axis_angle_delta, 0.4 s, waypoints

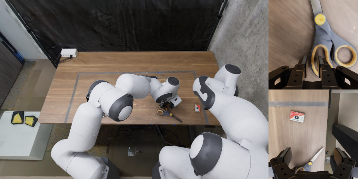R 350 -439 234, 1 3 -100, -100 -1 -1, 74. L 426 -237 28, -1 0 -100, -63 78 0, 17. Camera -97 -27 1106, 53 2 -85, 1 -100 -2

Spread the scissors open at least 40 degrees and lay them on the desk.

right position: 0.2 0.5 -1.2; rotation: 0.71 -0.16 0.68 17.2; gripper: 3.0
left position: 0.1 -0.1 -0.6; rotation: -0.32 -0.87 0.37 0.2; gripper: 0.0
